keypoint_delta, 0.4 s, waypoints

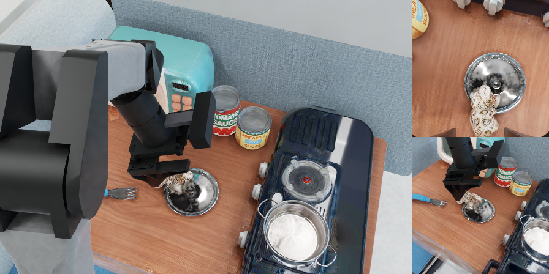R -89 612 380, 33 94 -5, -11 -2 -99, 66. Camera 649, 0 81 59, 100 0 0

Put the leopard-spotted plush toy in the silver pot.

R508515496500501502500499493
